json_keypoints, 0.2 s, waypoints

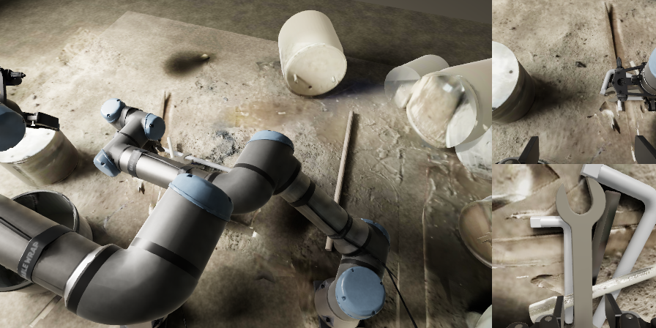R 534 326 90, 15 -22 -96, 99 2 15, 42. L 375 534 435, 48 1 -88, 0 -100 -2, 88. Camera -124 4 996, 56 -2 -83, -1 -100 1
{"right": {"points": [516.5, 352.0, 206.2, 503.6, 325.0, 85.9, 565.0, 326.4, 95.0]}, "left": {"points": [317.8, 532.4, 539.8, 375.1, 480.3, 433.6, 375.6, 587.8, 435.5]}}

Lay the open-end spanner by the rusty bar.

{"right": {"points": [517.7, 363.3, 199.4, 504.8, 336.2, 79.1, 566.4, 337.8, 88.2]}}
